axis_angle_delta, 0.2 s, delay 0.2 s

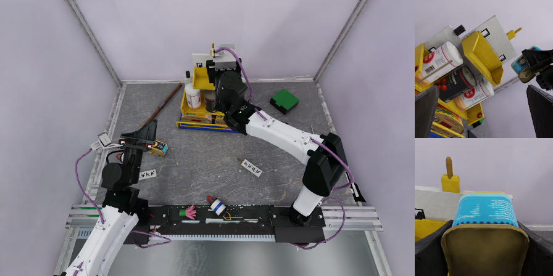R 447 -25 383, 99 -4 13, -5 -100 8, 53. L 254 234 298, 96 -10 28, -29 -47 84, 81. Camera -108 16 857, 49 3 -87, 1 -100 -3

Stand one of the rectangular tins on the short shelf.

right position: 2.2 0.5 0.0; rotation: 0.26 -0.95 -0.17 13.1; gripper: 1.2
left position: 0.0 0.0 0.0; rotation: 0.69 -0.39 0.61 0.2; gripper: 8.0
